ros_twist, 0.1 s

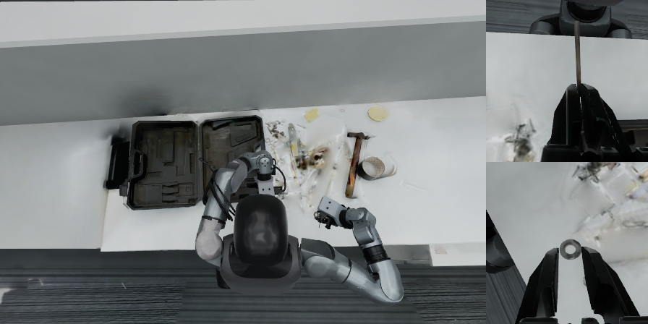R 131 -212 95, 16 53 -83, 88 -46 -12, 20. L 161 -20 96, -76 -4 -65, -7 100 1, 3. Camera -2 44 1022, 33 2 -94, 3 -100 -1

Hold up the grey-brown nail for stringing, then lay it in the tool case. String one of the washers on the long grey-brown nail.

right_twist: {linear: {x: 0.021, y: 0.019, z: 0.049}, angular: {x: 0.29, y: -0.04, z: -0.05}}
right_gripper: {position: 0.009}
left_twist: {linear: {x: 0.021, y: -0.091, z: 0.015}, angular: {x: -0.13, y: 0.37, z: 1.26}}
left_gripper: {position: 0.000}
